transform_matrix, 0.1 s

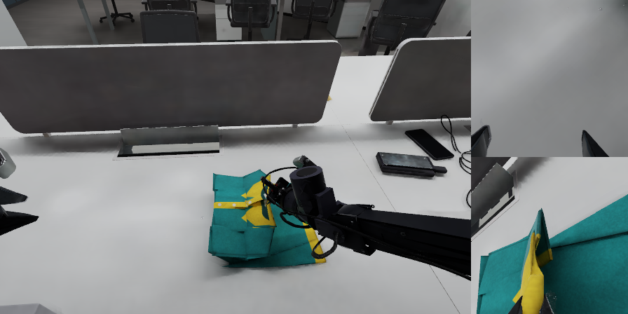R 362 -126 120, 79 27 -55, -19 -74 -64, 12. L 261 377 228, 44 -46 -77, -71 -71 2, 67. Camera -35 -5 621, 72 -4 -69, -6 -100 0
right matrix: 0.583 -0.191 0.790 0.362 -0.611 -0.743 0.272 -0.126 0.535 -0.641 -0.550 0.120; gripper: 0.012
left matrix: 0.552 -0.709 0.439 0.261 -0.538 -0.705 -0.462 0.377 0.637 0.019 -0.771 0.228; gripper: 0.067

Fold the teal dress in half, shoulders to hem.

right matrix: 0.554 -0.179 0.813 0.364 -0.643 -0.712 0.281 -0.154 0.529 -0.679 -0.509 0.110; gripper: 0.000
left matrix: 0.553 -0.708 0.439 0.261 -0.537 -0.706 -0.461 0.377 0.636 0.019 -0.771 0.228
